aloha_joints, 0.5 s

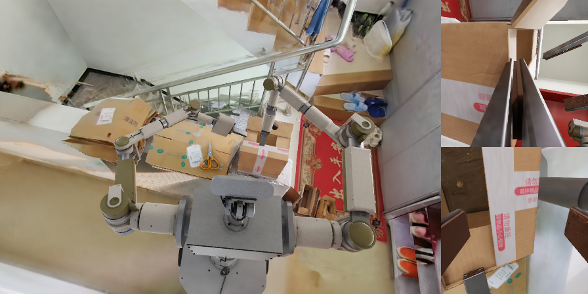R joints 5 85 -52 -62 -108 -29, 478 -131 309, -47 8 -88, -87 13 48, 84. L joints 15 71 -64 -156 51 0, 530 -43 260, -13 -95 -29, -4 -29 96, 0. Camera -161 49 1360, 48 2 -88, 9 -100 2
[0.261, 1.236, -1.109, -2.723, 0.896, 0.004, 0.00, 0.079, 1.489, -0.907, -1.082, -1.883, -0.510, 1.00]

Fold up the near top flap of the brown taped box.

[0.261, 1.236, -1.109, -2.723, 0.896, 0.003, 0.00, 0.050, 1.456, -0.996, -1.104, -1.844, -0.480, 1.00]
